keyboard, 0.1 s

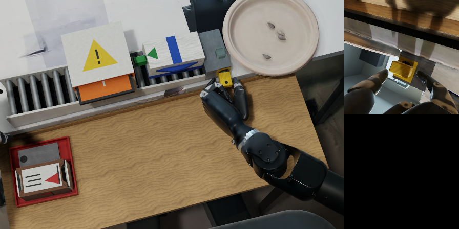R 115 1091 443, 18 27 95, -94 33 8, 39, tips -14 81 179, -17 139 189, -23 86 125, -40 84 125, -57 84 117. L -310 947 315, 60 78 19, -28 -2 96, 81, tips 21 76 170, 20 173 173, 26 105 118, 46 107 114, 62 108 107. Camera 1121, 0 95 32, 100 0 0

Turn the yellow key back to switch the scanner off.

R> z7 L> z4
